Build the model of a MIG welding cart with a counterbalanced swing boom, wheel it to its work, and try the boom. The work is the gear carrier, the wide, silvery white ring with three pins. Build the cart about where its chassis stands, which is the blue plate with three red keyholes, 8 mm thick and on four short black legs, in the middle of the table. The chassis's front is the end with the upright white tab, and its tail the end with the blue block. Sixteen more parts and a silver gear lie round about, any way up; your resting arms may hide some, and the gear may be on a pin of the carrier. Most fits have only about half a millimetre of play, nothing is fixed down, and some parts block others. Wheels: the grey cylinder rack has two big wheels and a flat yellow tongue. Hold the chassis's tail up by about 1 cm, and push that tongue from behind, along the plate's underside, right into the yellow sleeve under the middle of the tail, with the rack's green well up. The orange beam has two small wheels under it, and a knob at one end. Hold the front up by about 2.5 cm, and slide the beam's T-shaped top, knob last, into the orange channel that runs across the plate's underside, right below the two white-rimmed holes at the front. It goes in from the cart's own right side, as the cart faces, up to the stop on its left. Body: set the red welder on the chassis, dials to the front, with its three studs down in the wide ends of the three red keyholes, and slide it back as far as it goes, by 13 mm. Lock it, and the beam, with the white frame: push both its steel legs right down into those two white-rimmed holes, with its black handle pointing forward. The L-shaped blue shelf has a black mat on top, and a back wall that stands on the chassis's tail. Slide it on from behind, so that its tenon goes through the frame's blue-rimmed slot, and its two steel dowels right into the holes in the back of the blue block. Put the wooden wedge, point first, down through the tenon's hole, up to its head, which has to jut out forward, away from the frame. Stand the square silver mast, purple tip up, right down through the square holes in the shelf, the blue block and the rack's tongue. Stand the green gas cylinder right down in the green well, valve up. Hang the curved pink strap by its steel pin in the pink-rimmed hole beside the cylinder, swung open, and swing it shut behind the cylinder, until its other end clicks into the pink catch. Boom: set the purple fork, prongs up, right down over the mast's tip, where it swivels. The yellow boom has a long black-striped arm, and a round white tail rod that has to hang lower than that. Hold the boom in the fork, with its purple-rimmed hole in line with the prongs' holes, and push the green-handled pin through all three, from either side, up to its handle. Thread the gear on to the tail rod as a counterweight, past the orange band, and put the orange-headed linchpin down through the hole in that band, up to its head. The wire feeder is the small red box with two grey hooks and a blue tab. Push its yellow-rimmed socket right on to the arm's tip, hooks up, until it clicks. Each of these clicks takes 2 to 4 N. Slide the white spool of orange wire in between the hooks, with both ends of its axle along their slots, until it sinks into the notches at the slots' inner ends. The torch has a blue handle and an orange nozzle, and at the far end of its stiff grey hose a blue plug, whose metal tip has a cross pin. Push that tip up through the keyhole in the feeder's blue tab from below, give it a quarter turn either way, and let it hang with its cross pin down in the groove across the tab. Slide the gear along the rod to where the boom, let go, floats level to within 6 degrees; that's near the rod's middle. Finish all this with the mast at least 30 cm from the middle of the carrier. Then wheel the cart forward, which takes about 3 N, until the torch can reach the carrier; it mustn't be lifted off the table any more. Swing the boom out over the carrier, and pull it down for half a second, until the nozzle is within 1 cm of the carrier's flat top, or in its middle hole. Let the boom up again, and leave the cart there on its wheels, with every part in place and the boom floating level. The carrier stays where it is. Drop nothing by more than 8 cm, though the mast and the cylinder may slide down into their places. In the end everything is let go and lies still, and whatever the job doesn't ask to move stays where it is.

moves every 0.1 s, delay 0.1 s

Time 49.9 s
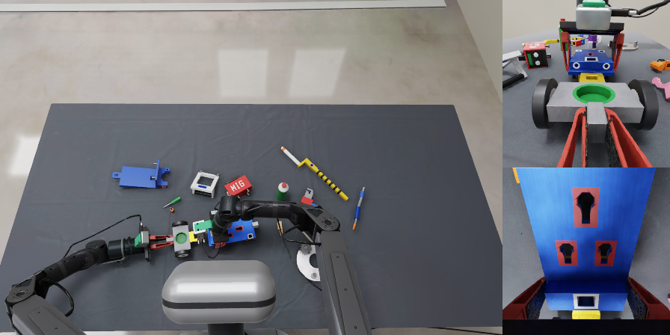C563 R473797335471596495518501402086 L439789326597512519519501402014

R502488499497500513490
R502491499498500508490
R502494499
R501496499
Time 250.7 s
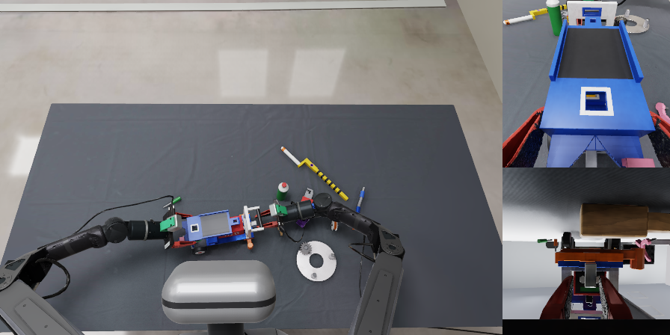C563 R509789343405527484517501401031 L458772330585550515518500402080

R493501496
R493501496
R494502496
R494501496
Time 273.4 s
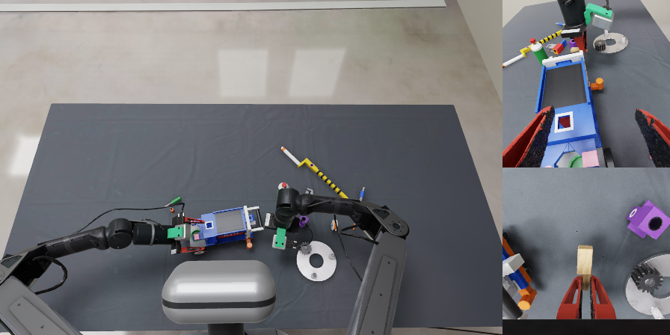C563 R529785335499600493598500481009 L469755321588547511503517401071

R495497499498506500492 L505489491505504499500
R495497500498505500492 L505490492504503499500
R495497501499506500492 L505490492504503499489
R495497500499506500492 L505490491505504498489
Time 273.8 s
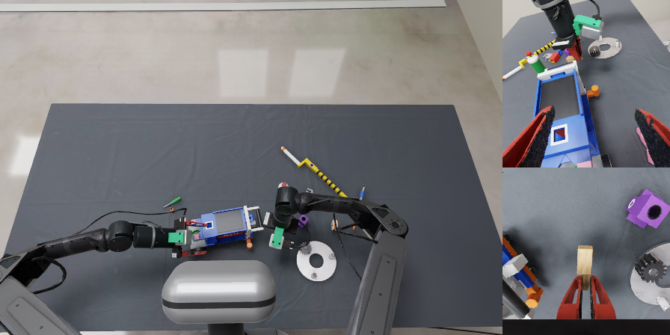C563 R528784334498599490596499472009 L471752317589545509498523403069

R495497499498506501492 L506489490505504498493
R495496500498507501492 L505489490504504499500
R495496501499507500492 L506488490505504499500
R495497501499505500492 L505490492504503499500
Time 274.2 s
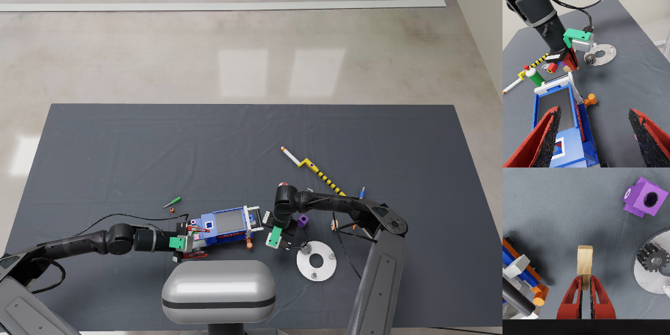C563 R527783333497599488593498463009 L473748313590543507493529405060

R495497499498505500492 L505491491504503499489
R496497500498506500492 L505490491504504499490
R495496500498506500492 L506489489505504499494
R495496500499507500492 L506489490505504499500
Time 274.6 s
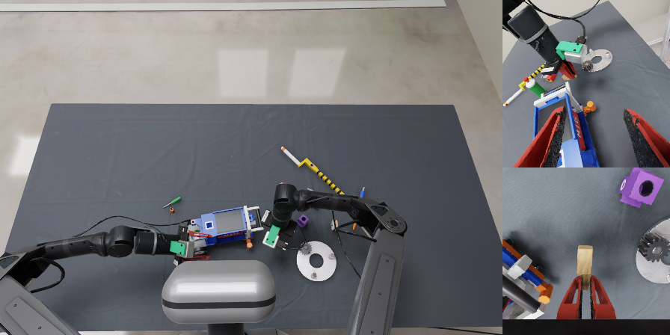C563 R526782332496599485590496456009 L475745310590542505488535407051

R494497500499507500492 L506489489505505499500
R495497500499505500492 L505491491504504499500
R494497499498505500492 L506491490504504499490
R494496500498506500492 L506490490504504499490
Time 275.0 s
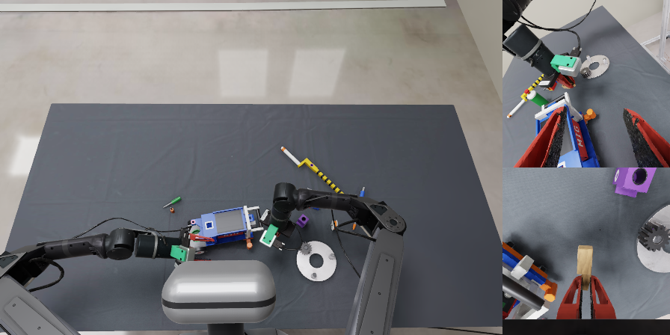C563 R525781331496598483585495448009 L477741306591541502484541410048

R494496500498507500492 L507489489505505499494
R495496500498507500492 L507489489505505499500
R495497500498507500492 L507489489505505499500
R495497500499505500492 L507491491504504499500
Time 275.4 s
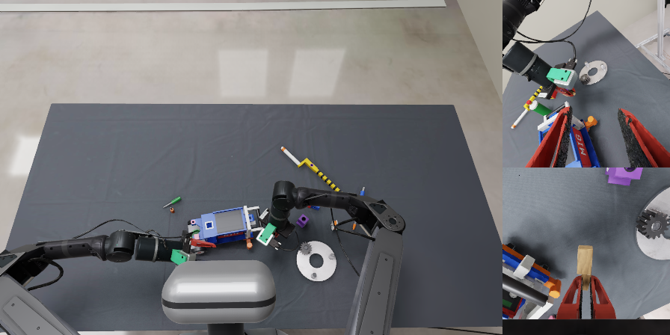C563 R524780330495598480579492440009 L478737302592540500480546413041

R494496499498507499492 L507491491504504499500
R493495498497510499492 L507490489505504499500
R492494498496511499492 L508489488505505499500
R494496500498507499492 L505493492503504499500
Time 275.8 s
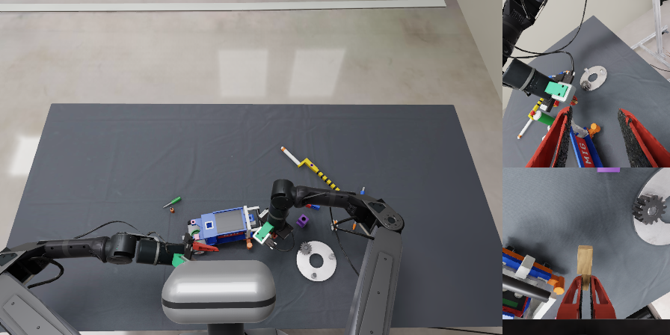C563 R523778328494597477573489432009 L480734300592539499477551417041

R493495499497510499492 L503497496
R491493496495515498492 L502499498
R490491495494517497492 L502500499
R489491495494517497492 L502500499
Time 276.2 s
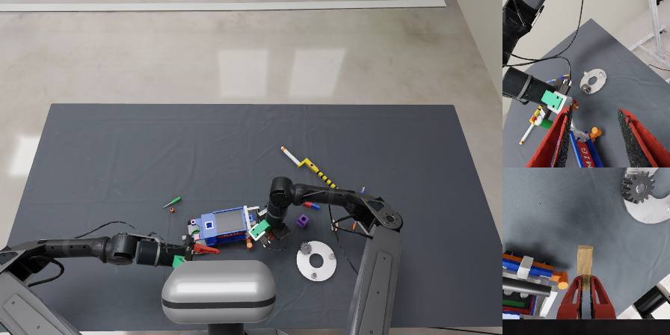C563 R521776326492596472557481420009 L481733298592539497475553419041

R489491495494517496492 L502499499
R489491495494517496492 L501500499
R489491495494516496492
R489491495493517496492
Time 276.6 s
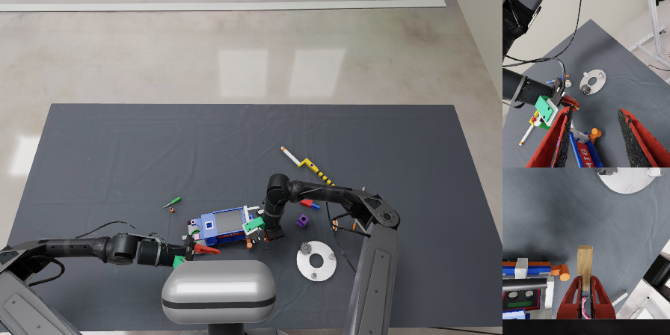C563 R518773323490593465534470411009 L482733298592539497475553419041

R489491495493517495492
R489491495493516495492
R489491495493516495492
R489491495493516494492
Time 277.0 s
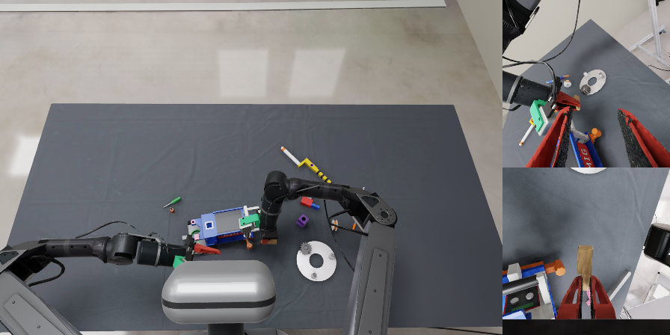C563 R515770320488590459511460409009 L482733298592539497475553419040

R489491495493516494492
R488491495493516494492
R489491495493516493492
R489491495493515493492
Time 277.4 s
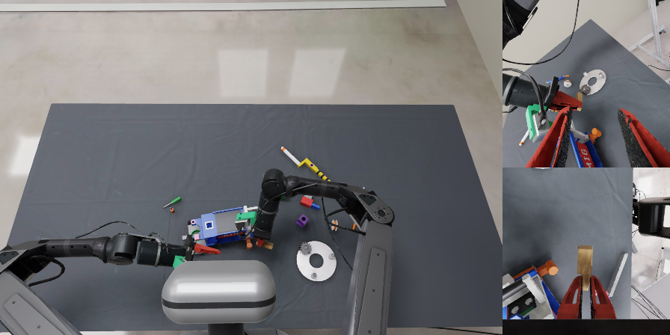C563 R511766317485586452482450416009 L482733298592539497475553419040

R489491495493515493492
R489491495492515493492
R488491495492515492492
R488491495492515492492
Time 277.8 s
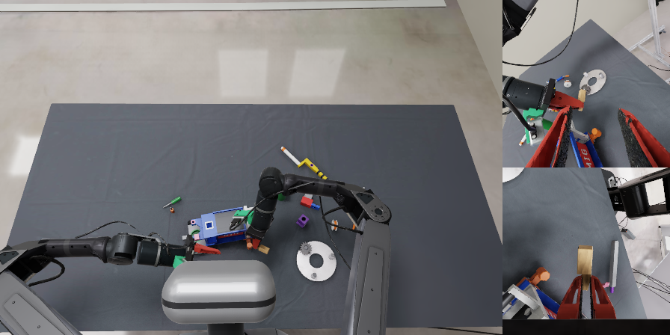C563 R508763315484583446461444427009 L482733298592539497475553419040

R488490494492514492492
R489491495492515492492
R489491495492514491492
R489491495492514491492
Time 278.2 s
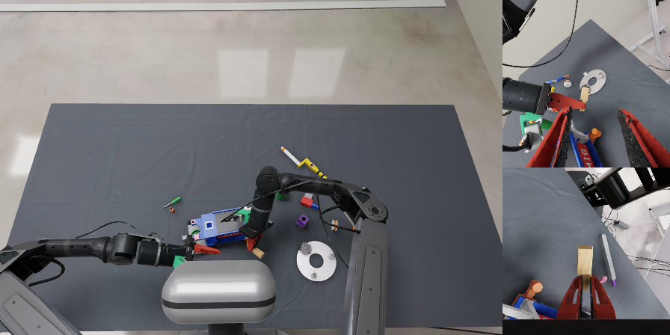C563 R504759311481577439437443447009 L482733298592539497475553419040

R488491494492514491492
R488491495492514491492
R489491495492513490492
R489490495492513490492
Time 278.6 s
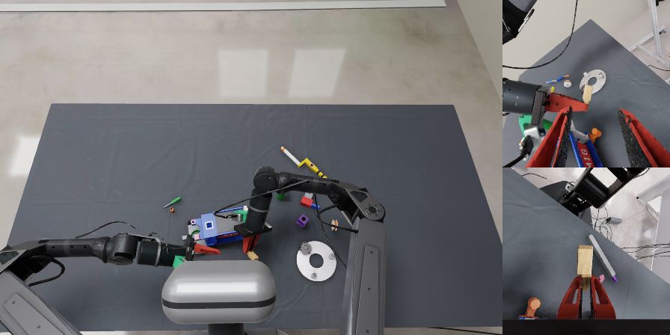C563 R501755309479572434420449469009 L482733298592539497475553419040

R488490495491513490492
R488491495491513490492
R491495498495507494492
R492495497496506495492
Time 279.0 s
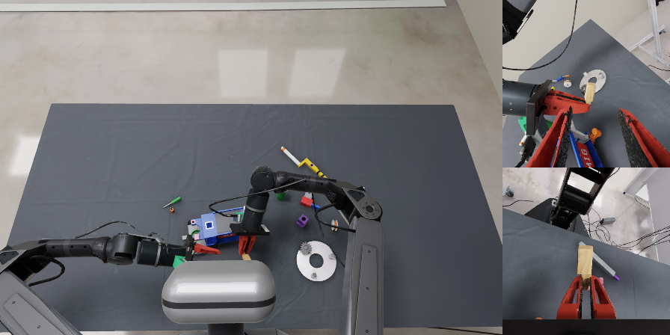C563 R498752306478567430409459490009 L482733298592539497475553419040

R491494496494509492492
R492494497495507494492
R492495497495506494492
R492494497494507493492
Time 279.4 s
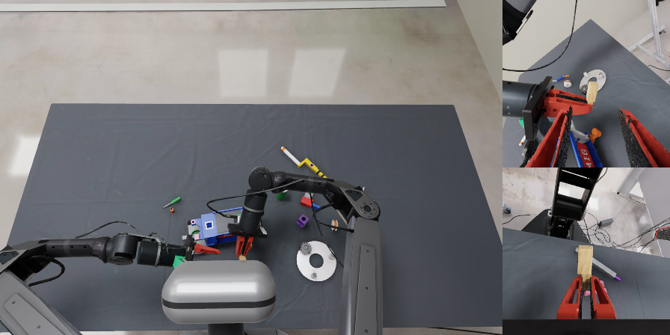C563 R496750304477564427405468502009 L482733298592539497475553419040

R492494497494507493492
R494497499497505496492
R494497499497504497492
R494496498496505495492
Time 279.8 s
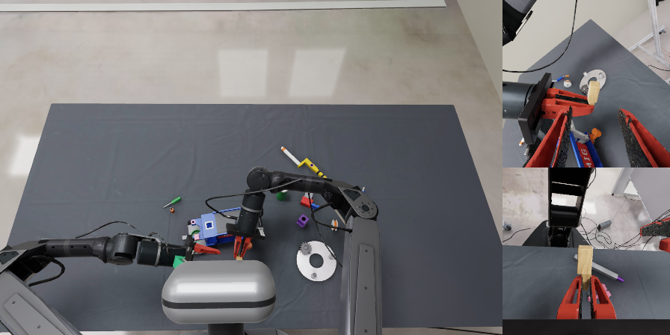C563 R494748303476561425403477512009 L482733298592539497475553419040

R493496498496505495492
R493497498496505496492
R494497499497504496492
R495497499497504496492
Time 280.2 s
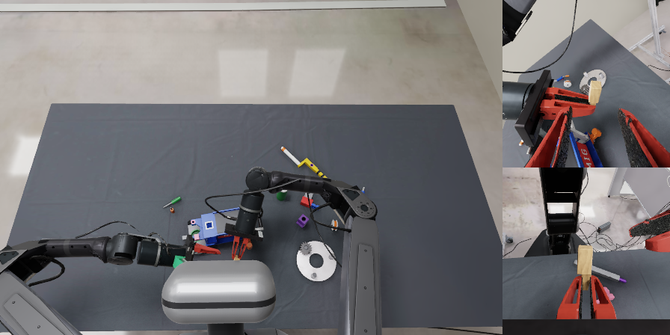C563 R493747302476559423403484519009 L482733298592539497475553419040

R494497499497503497492
R495498499498503497492
R495498499498503497492
R495498499498503498492
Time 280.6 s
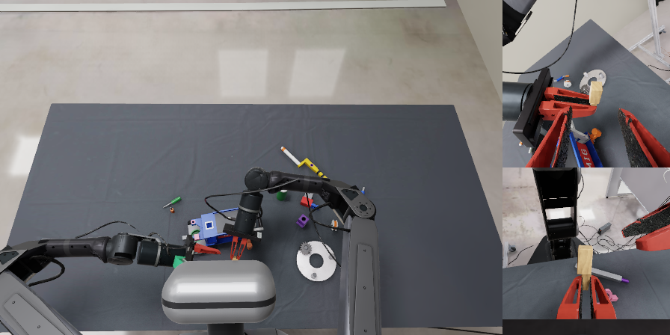C563 R492746302475557422403491524009 L482733298592539497475553419040

R495498499498502498492
R496498499498502498492
R496498499498502498492
R496499500498502498492
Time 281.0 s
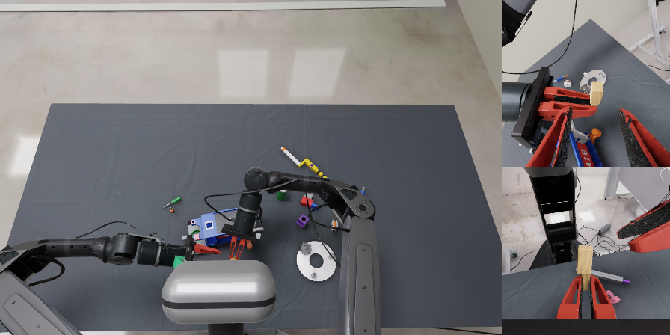C563 R491745301475556421404495527009 L482733298592539497475553419040

R496499500499502498492
R496499500499502498492
R496498499498502498492
R495498498498502498492
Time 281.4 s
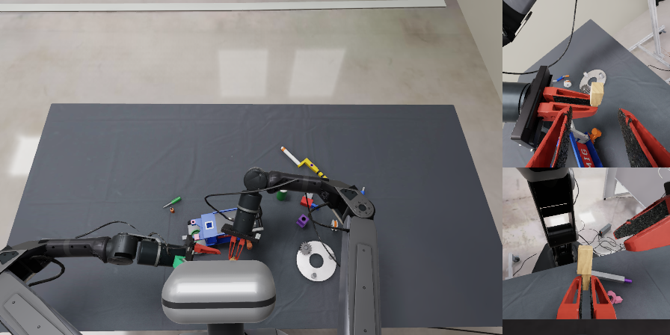C563 R490744301475555421405499530009 L482733298592539497475553419040

R495498499498502498492
R495498499498502498492
R496499500
R497500501
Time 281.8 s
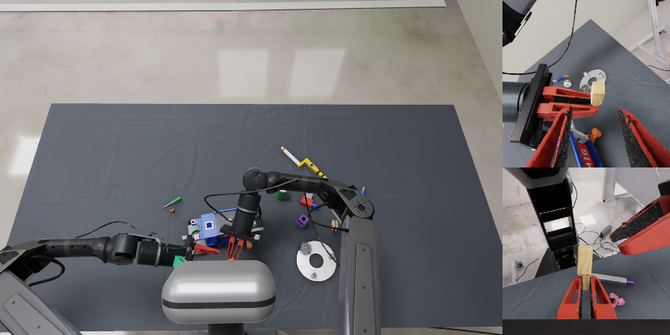C563 R490744300474554420405503532009 L482733298592539497475553419040

R497500501
R497500501
R498500500
hold
